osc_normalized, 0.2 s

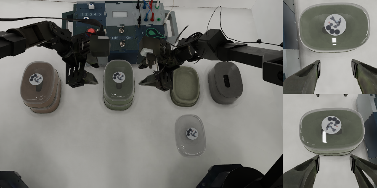R 346 -76 112, 2 64 -77, 100 -4 -1, 47. L 348 66 115, -3 -46 -89, -100 4 2, 48. Camera 4 -2 767, 39 -9 -92, -4 -100 8

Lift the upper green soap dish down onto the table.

[0.002, 0.014, -0.203, 0.002, 0.006, 0.032, -0.41, -0.003, -0.019, -0.208, 0.001, -0.001, 0.039, -0.45]
